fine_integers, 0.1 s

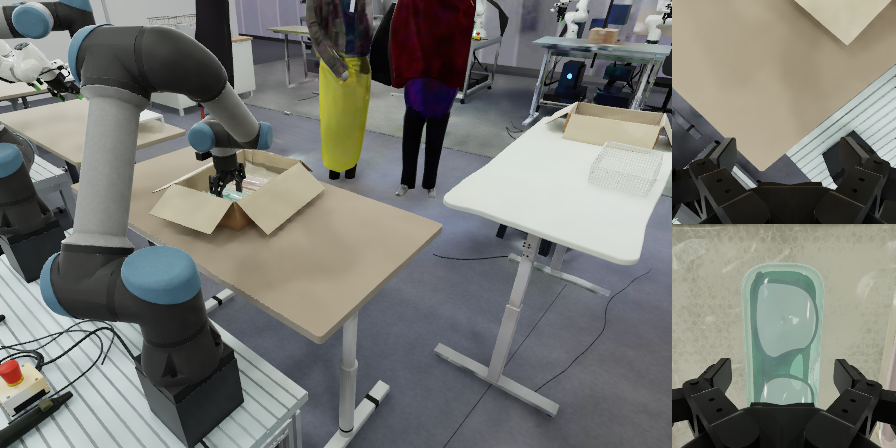R 484 40 31, -1 0 -100, 98 17 -1, 85. L 328 413 314, 1 2 -100, -66 -75 -2, 85. Camera -257 -999 664, 67 53 -52, 62 -78 0
48409,4005,3070,-20182,-24026,121,8481,32772,41269,31447,-29191,11040,-100,8495

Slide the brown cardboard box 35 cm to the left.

48395,3998,4840,-20178,-24038,101,8467,32768,41272,31441,-29191,11039,-98,8494
